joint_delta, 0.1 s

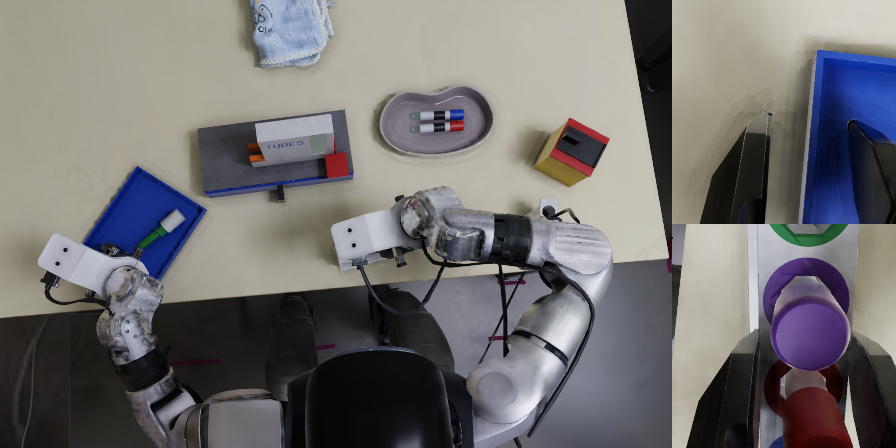R joints -76 -52 71 -27 35 58 49, 216 -46 49, -7 33 -94, 98 21 0, 30. L joints -1 36 31 -12 -80 51 67, 226 385 18, 38 55 -74, 83 -56 1, 30. Camera 114 31 921, 15 -1 -99, -7 -100 0

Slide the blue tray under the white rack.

R475492483492521513523485 L507498492495498507495501
